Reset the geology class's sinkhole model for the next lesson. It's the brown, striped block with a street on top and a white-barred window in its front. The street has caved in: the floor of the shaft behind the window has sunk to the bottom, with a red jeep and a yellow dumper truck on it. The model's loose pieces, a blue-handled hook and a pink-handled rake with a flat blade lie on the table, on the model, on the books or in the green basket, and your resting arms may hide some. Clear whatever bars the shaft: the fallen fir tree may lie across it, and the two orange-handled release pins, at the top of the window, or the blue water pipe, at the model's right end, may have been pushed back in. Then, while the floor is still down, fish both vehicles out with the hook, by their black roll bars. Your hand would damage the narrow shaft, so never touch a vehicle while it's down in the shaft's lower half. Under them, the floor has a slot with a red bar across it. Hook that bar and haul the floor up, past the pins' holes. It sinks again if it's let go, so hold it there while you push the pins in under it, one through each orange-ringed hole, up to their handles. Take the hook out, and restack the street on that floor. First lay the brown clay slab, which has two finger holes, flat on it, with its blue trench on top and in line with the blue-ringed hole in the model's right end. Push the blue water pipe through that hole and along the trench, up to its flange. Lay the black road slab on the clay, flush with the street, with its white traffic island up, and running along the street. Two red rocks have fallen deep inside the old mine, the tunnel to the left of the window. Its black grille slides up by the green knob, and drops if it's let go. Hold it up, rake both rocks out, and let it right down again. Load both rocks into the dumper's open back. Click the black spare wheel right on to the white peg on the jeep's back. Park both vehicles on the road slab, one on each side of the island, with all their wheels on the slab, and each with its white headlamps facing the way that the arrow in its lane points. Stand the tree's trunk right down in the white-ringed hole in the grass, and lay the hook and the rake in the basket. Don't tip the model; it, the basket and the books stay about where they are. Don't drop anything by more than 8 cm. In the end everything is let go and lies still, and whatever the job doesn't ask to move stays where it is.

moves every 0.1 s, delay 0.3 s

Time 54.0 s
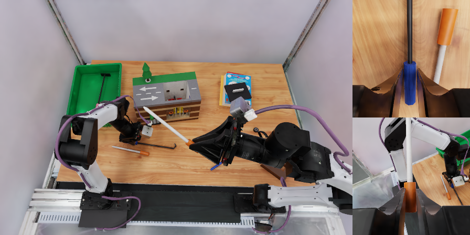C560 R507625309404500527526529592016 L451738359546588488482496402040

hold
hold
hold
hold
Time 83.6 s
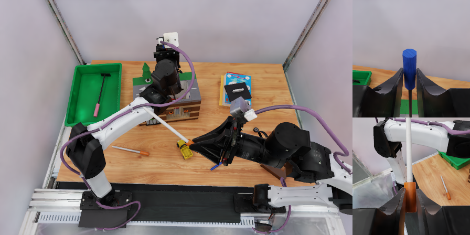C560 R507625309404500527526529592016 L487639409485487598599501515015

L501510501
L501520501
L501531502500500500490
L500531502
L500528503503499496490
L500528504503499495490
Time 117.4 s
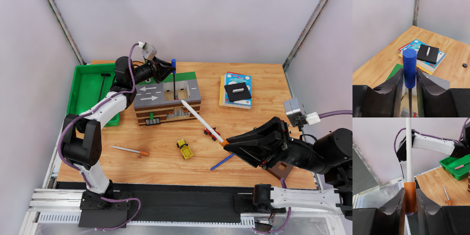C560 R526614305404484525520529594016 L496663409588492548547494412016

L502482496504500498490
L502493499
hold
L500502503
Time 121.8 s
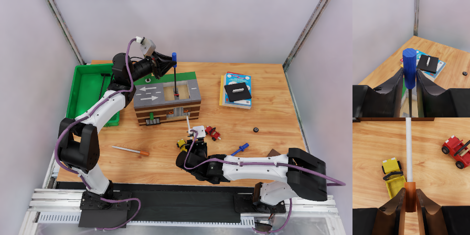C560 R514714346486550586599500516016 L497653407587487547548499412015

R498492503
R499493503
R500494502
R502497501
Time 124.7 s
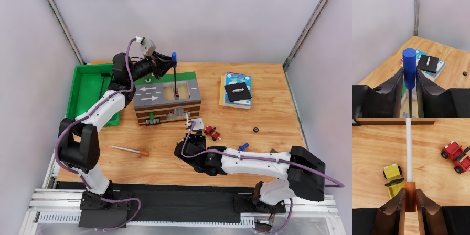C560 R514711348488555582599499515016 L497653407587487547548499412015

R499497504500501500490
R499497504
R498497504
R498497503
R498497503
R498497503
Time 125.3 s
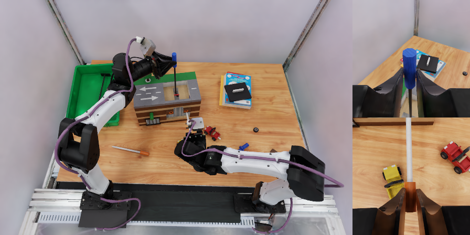C560 R514711349488555582599500514016 L497653407587487547548499412015

R497496503
R497496503
R497496503
R497496503
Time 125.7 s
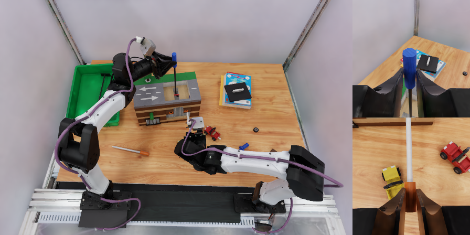C560 R514711350489556582599500514016 L497653407587487547548499412015

R497496503
R497497503
R498498503
R499499502
hold
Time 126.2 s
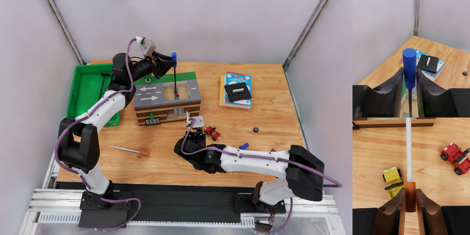C560 R513710350489556582599500514016 L497653407587487547548499412015

hold
hold
R499499502
R499500504
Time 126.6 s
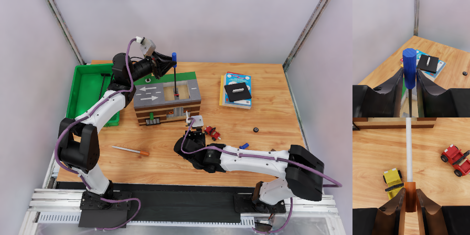C560 R513710351488556582599500514016 L497653407587487547548499412015

R499500506
R499502507
R498501509
R498500511
R498499513
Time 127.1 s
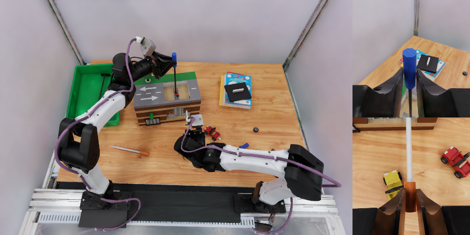C560 R513710352488556582599500514016 L497653407587487547548499412016

R498500513
R498500513
R498500513
R498500513
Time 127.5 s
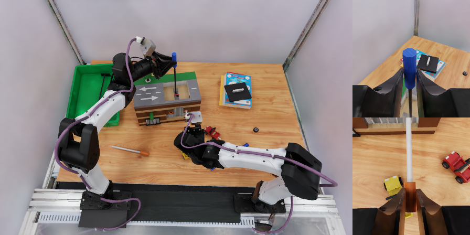C560 R512710356488556582599500514016 L497653407587487547548499412015

R499500512
R499500508
R500500504
hold
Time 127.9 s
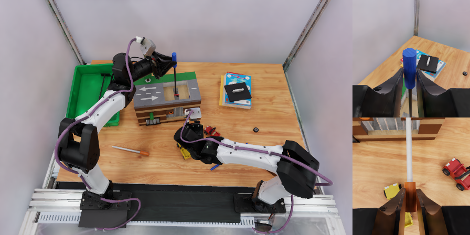C560 R512710360488556582599500514016 L497653407587487547548499412015

hold
hold
R499500508
R498499515
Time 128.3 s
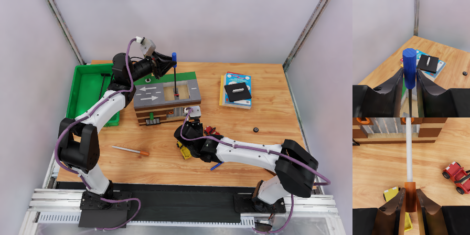C560 R512710361488556582599500514016 L497653407587487547548499412015

R497499522
R497499524
R497499524
R497499524
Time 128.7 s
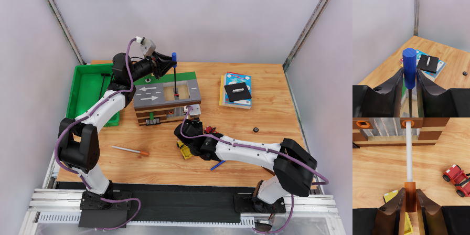C560 R511710364488556582599500514016 L497653407587487547548499412016

R497499525
R497499525
R498499521
R498499516
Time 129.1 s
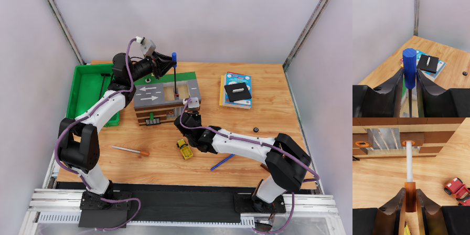C560 R510710372488556582599500514016 L497653407587487547548499412015

R499499510
R499499508
R499499507
R499499507
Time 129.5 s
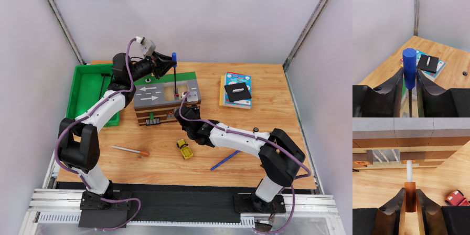C560 R509710378488556582599500514016 L497653407587487547548499412015

R499499507
R499499507
R499499507
R499499507
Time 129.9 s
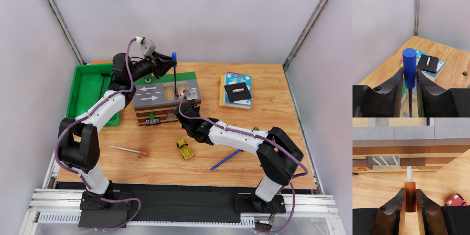C560 R509710380488556582599500514016 L497653407587487547548499412015

R499499508
R499499509
R499499510
R499499509
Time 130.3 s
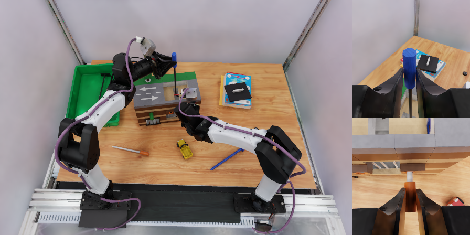C560 R509710382488556582599500514016 L497653407587487547548499412016

R499499507
R499500504
R500500502
hold
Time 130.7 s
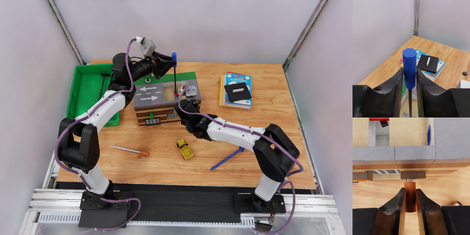C560 R509710384488556582599500514016 L497653407587487547548499412015

hold
R500500501501500500527
R500500501501500500527
R500500500501500500525
hold
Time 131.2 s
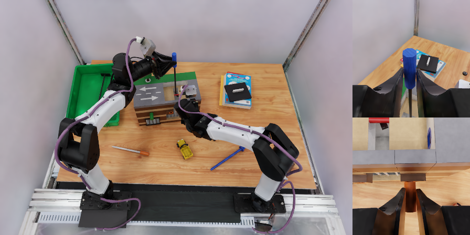C560 R509710385488556582599500515017 L497653407587487547548499412015

R501502498
R501503498
R501503498
R502503498
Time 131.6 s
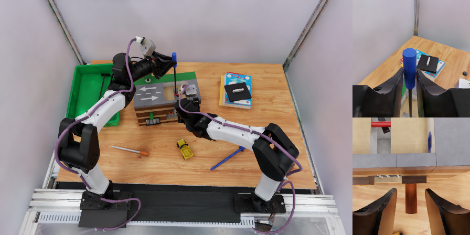C560 R508710385487555583599501515042 L497653407587487547548499412015

R502503498
R503494490
R504485481
R509477471496500500500
R512468462492499501500
R518476455485494504500
R522490452478489507500
R518499438482481508500
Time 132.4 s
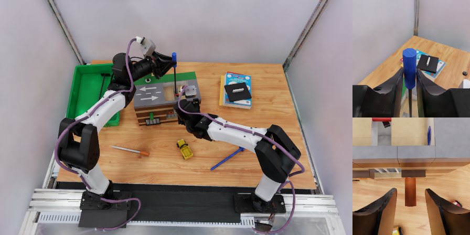C560 R509706380488557581599499516042 L497653407587487547548499412015

R516507424487476508500
R512515414495471508500
R503514415502467509500
R491518424509462509500
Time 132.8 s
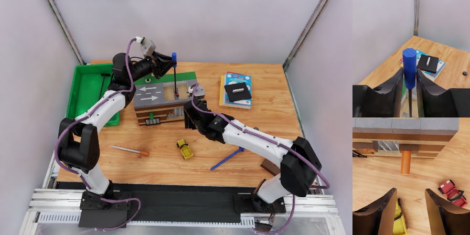C560 R517703367476565572596508525042 L497653407587487547548499412015

R481521432515458508500
R464520447520456505500
R452517459524455503500
R440510471527456503500
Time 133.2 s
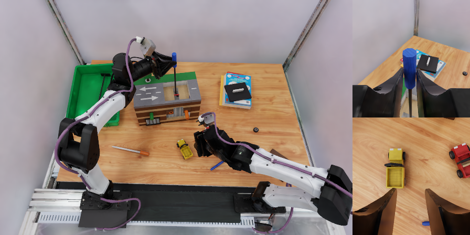C560 R520711341450561562582511556042 L497653407587487547548499412015

R434505476529457505500
R426500487524462508500
R420490497518466513500
R416483513508474516500
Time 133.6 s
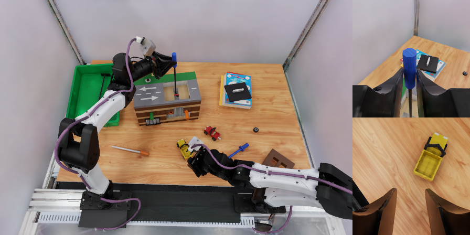C560 R508722330430554546552493585042 L497653407587487547548499412015

R411472525501480519500
R419471534496486520500
R432481534493488518500
R452492523492489513500
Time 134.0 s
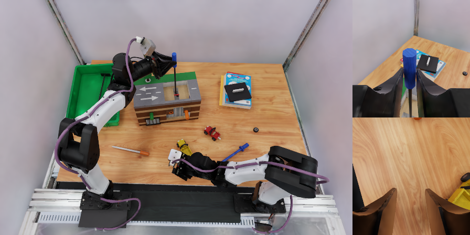C560 R488728333419550532529487595042 L497653407587487547548499412015

R465497515492490510500
R476492503494492509500
R482486497496493508500
R487484495497494507500
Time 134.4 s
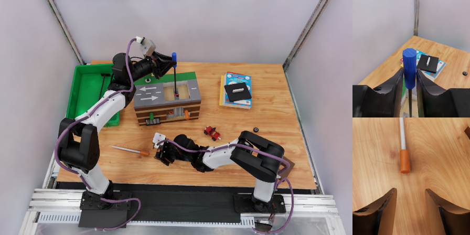C560 R473729345413543526526495596042 L497653407587487547548499412015

R489484496498495506500
R489484497498496506500
R490485498499497506500
R491486498499497505500
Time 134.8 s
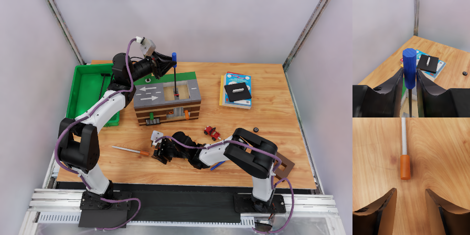C560 R471729345412542522523497597042 L497653407587487547548499412015

R494490499499498504500
R497495499
R499497500
hold
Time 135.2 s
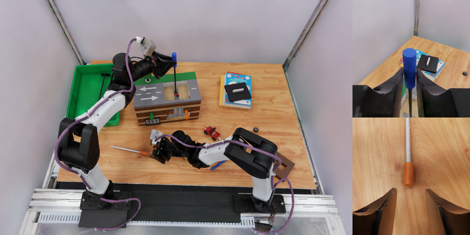C560 R469726344410538519520500598042 L497653407587487547548499412015

hold
hold
R493503502
R486507504
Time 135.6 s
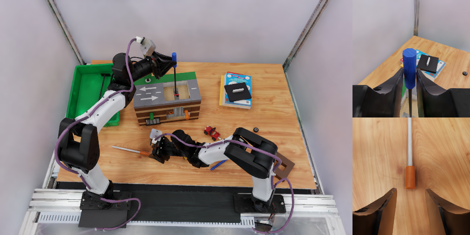C560 R468726344409537518520500598042 L497653407587487547548499412015

R476512506
R473520506
R479526503
R485527499
R492523497
R496520498
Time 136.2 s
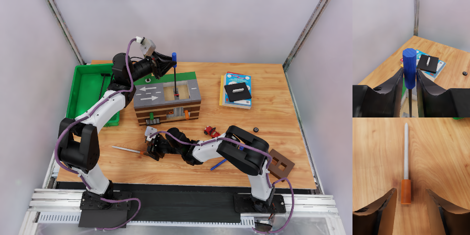C560 R461728347408536518519501598042 L497653407587487547548499412015

R497513499
R498508499
R498506498
R498506498
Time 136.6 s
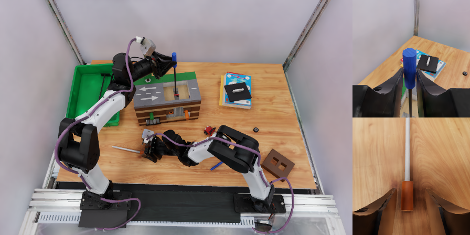C560 R459733347409537517519501598042 L497653407587487547548499412015

R499507498
R499507498
R499507498
R500505499
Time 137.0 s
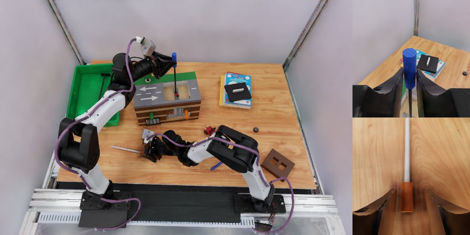C560 R459733347408536518519501598042 L497653407587487547548499412015

R500503500
hold
hold
R500501500500500499460
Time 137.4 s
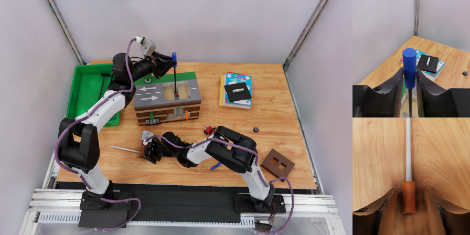C560 R459735347409537519520500598042 L497653407587487547548499412015

R501501499500500499460
R501501499500500499473
R501502499500499499486
R501502499500499499486
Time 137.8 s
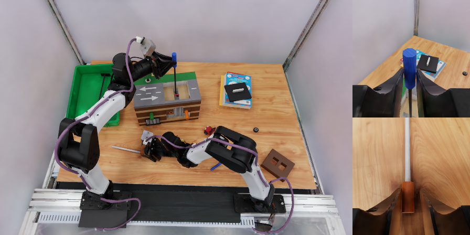C560 R459734347409537519521500598015 L497653407587487547548499412015

R501502499500499499486
hold
R501501499
R501501499
hold
hold
R501502500
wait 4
R501501499
R501501500
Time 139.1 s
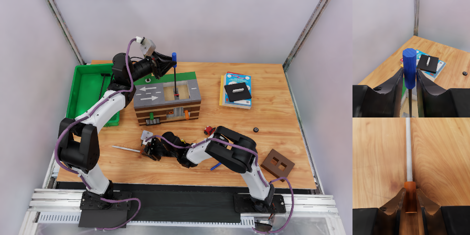C560 R459734347409537519520500598015 L497653407587487547548499412015

hold
R501490499
R502478499
R514468496498511502490
R526459493496522505490
R538457490495535509490
R544459491495543512490
R548463496494550514490
R552466501494554515490
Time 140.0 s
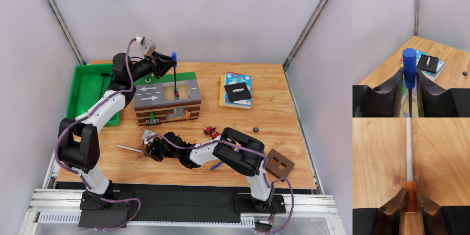C560 R465729343413540528531502595016 L497653407587487547548499412015

R550468506495552516490
R550471507496549515490
R545478509496543512490
R543485508497537510490
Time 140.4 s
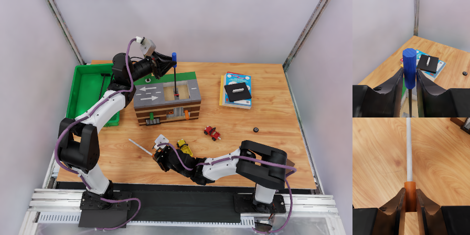C560 R476721337427537558565509575016 L497653407587487547548499412015

R543487506497535508490
R543486503497535509490
R542483507497536509490
R538478513498536510490
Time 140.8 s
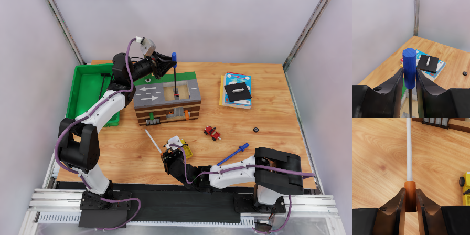C560 R486716337447535577585517550016 L497653407587487547548499412015

R528480523500529509490
R521485528502520507490
R515490529504513505490
R510489529504509504490
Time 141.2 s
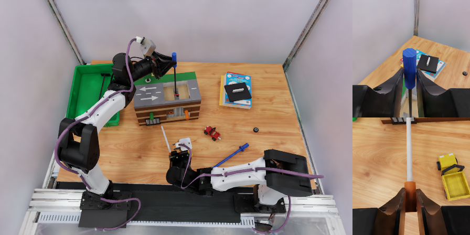C560 R494713337468538587594523525016 L497653407587487547548499412015

R505489519504506504490
R501490512504504504490
R499491507504503504490
R499491506503503504490
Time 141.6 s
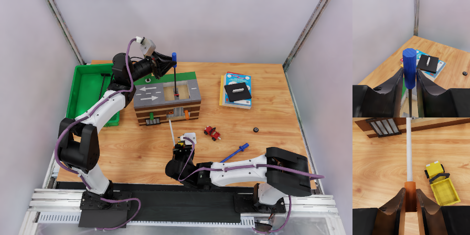C560 R497713343475537589596523517016 L497653407587487547548499412015

R500492505503503504490
R500493505503503504490
R501493505503503504490
R502494505503503503490
